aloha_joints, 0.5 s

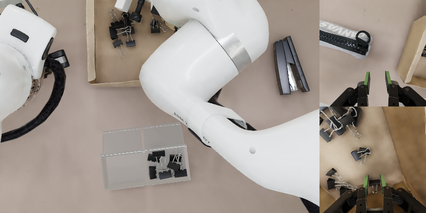R joints 34 26 0 -104 -9 128 -28, 550 -75 19, 5 -11 -99, 94 -33 8, 24. L joints -41 -13 12 -137 15 131 -55, 444 194 132, 17 7 -98, 34 -94 -1, 36. Camera 362 -8 805, 3 -1 -100, 0 -100 1
[-0.719, -0.223, 0.210, -2.399, 0.263, 2.288, -0.967, 0.44, 0.592, 0.446, -0.007, -1.809, -0.164, 2.243, -0.496, 0.30]

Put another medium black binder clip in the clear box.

[-0.719, -0.223, 0.210, -2.399, 0.263, 2.288, -0.967, 0.45, 0.600, 0.325, 0.010, -1.777, -0.123, 2.098, -0.437, 0.00]
